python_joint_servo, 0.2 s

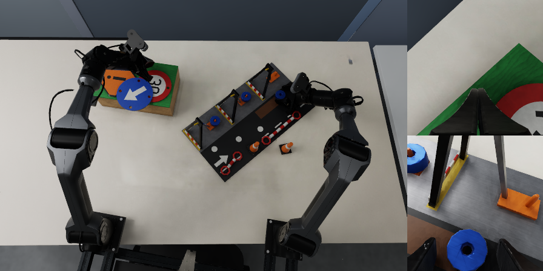R joints -17 140 -101 54 57 -112, 522 -312 19, 34 66 -67, 89 -46 -1, 58. L joints 5 134 -114 -39 53 65, 569 182 132, 44 -51 -74, -75 -66 0, 0. Camera 43 -14 970, 30 0 -95, 4 -100 1
right.servo_j([-0.290, 2.450, -1.763, 0.943, 1.003, -1.951])
right.gripper.move(0.058)
left.servo_j([0.091, 2.330, -1.982, -0.677, 0.928, 1.137])
left.gripper.move(0.000)

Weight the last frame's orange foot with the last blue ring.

right.gripper.move(0.018)
